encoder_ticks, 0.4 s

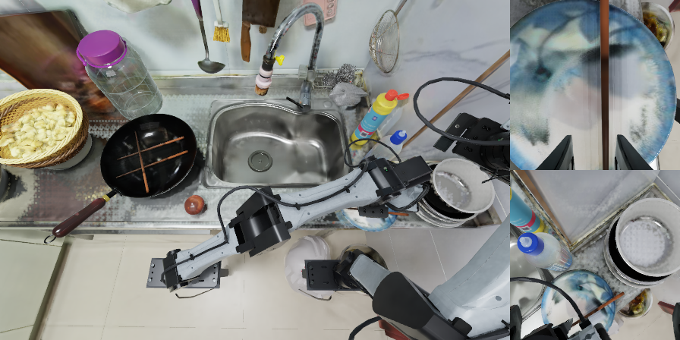R joints -37 73 100 -83 0 0, 217 -394 334, 45 -33 -83, -60 -80 0, 98. L joints -70 144 139 -64 3 27, 188 -307 88, 7 -36 -93, -99 11 -12, 28. Camera 4 8 709, 42 2 -91, 1 -100 -2
1622,2882,3189,1105,2045,2047,98,1252,3682,3628,1321,2086,2360,28

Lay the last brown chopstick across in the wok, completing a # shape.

1622,2882,3189,1105,2045,2047,98,1248,3694,3554,1384,2082,2351,28
